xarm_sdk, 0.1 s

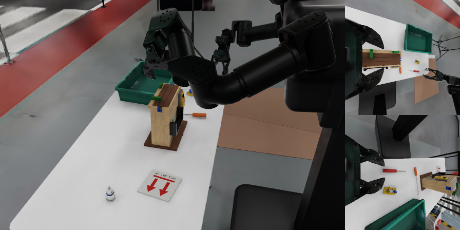R 325 -435 66, 10 64 -77, 99 -15 0, 46. L 476 -8 256, 1 -49 -87, -100 -3 0, 75. Camera 152 1109 837, 21 -82 -54, -97 -25 0
right.set_servo_cartesian([325.1, -434.8, 66.4, 179.7, -40.0, 81.5])
right.set_gripper_position(419)
left.set_servo_cartesian([476.2, -7.9, 255.8, 179.7, -29.6, -88.4])
left.set_gripper_position(690)

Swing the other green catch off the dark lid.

right.set_servo_cartesian([325.3, -434.7, 66.4, 179.6, -40.1, 81.5])
right.set_gripper_position(413)
left.set_servo_cartesian([472.6, -0.2, 258.3, 179.9, -28.7, -88.5])
left.set_gripper_position(695)
